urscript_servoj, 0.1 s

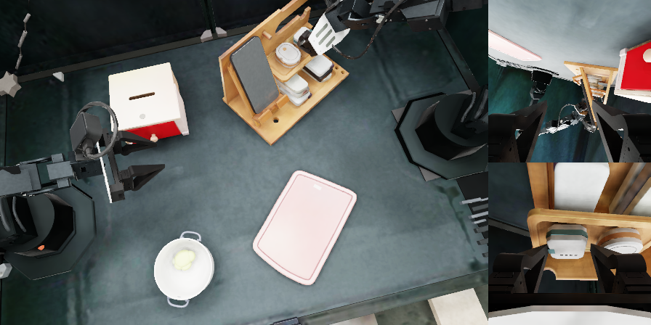R joints -46 -9 45 -19 17 26, 277 -205 92, 50 38 -78, -60 80 0, 51. L joints 16 -34 75 22 -20 -32, 57 174 121, 13 -91 -39, 95 23 -22, 55. Camera -181 22 665, 32 -3 -95, -22 -97 -5
servoj([-0.8027, -0.1555, 0.7882, -0.3395, 0.2979, 0.4475]) # right
rq_move(21) # right
servoj([0.2850, -0.5876, 1.3170, 0.3870, -0.3504, -0.5531]) # left
rq_move(0) # left

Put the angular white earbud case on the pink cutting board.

servoj([-0.8012, -0.1548, 0.7895, -0.3515, 0.2973, 0.4638]) # right
rq_move(102) # right
